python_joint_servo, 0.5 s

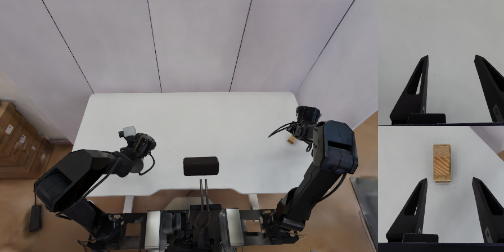R joints -18 107 -47 -7 -16 22, 352 -493 116, 45 -46 -76, -71 -70 0, 52. L joints -37 93 -31 -11 38 -38, 298 232 143, 74 19 -65, 24 -97 -1, 53. Camera -133 28 919, 56 -2 -83, -3 -100 0
right.servo_j([-0.306, 1.873, -0.826, -0.119, -0.287, 0.382])
right.gripper.move(0.052)
left.servo_j([-0.644, 1.623, -0.533, -0.190, 0.660, -0.669])
left.gripper.move(0.053)

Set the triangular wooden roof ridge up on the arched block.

finish()
